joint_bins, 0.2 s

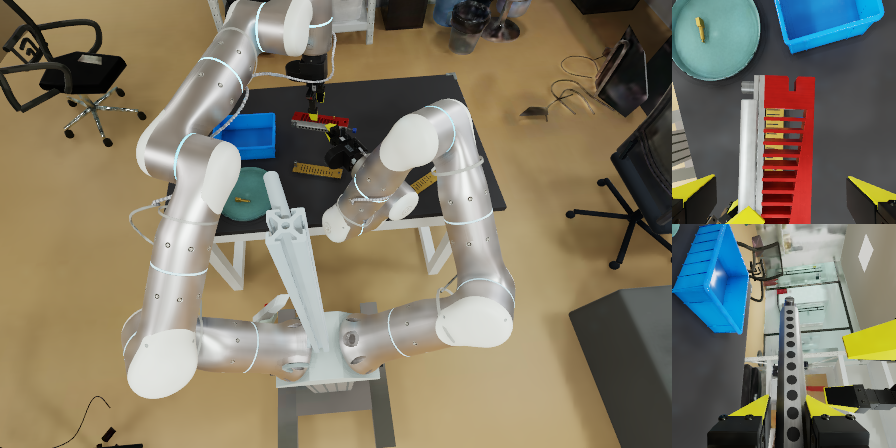R joints 45 -71 -20 124 11 165 -105, 619 -69 214, 88 47 -9, 12 -3 99, 20. L joints -42 -79 48 38 -6 -6 -94, 661 -31 267, -11 3 -99, 95 -28 -12, 83. Camera -173 -29 1036, 48 -3 -88, -9 -100 -2

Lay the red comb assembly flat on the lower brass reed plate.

128 128 128 128 128 128 128 0 129 128 127 134 128 132 128 252
